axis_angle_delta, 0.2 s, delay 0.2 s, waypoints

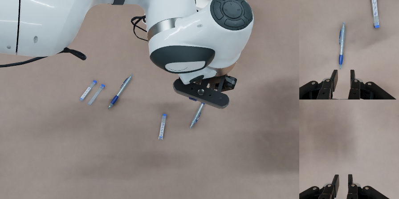R 438 -485 122, 0 0 -100, 99 14 0, 21. L 381 -158 88, 15 -6 -99, 39 92 0, 28. Camera 0 -3 799, 43 -1 -90, 0 -100 1

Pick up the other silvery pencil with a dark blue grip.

right position: 0.0 0.0 0.0; rotation: -0.84 0.54 -0.07 0.3; gripper: 2.0
left position: 0.1 -1.5 -3.2; rotation: 0.15 0.27 -0.95 5.0
